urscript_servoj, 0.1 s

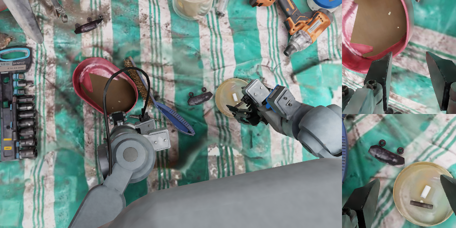R joints -91 49 13 112 17 -32 -10, 305 -173 134, 48 35 -81, 61 -79 1, 59. L joints 78 -72 4 -109 91 41 66, 308 132 109, 41 12 -90, -91 1 -42, 32. Camera 107 33 1186, 18 -4 -98, -19 -98 0
servoj([-1.5908, 0.8577, 0.2242, 1.9589, 0.2910, -0.5659, -0.1741]) # right
rq_move(107) # right
servoj([1.3698, -1.2578, 0.0747, -1.9061, 1.5875, 0.7152, 1.1460]) # left
rq_move(175) # left

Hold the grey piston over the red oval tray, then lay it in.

servoj([-1.4747, 0.8638, 0.1158, 1.9258, 0.2726, -0.6458, -0.1901]) # right
rq_move(129) # right
servoj([1.2399, -1.3489, 0.2243, -1.6909, 1.7676, 0.6806, 1.2481]) # left
rq_move(200) # left
